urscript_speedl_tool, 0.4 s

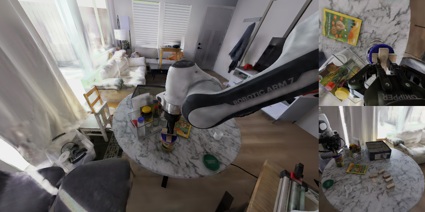R 76 414 343, 2 100 9, -15 9 -98, 24. Camera 577, 4 60 80, 100 -6 0

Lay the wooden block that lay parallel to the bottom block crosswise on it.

speedl(in_tool([-0.001, 0.000, 0.001, 0.00, 0.00, 0.00]), a=5)
rq_move(254)
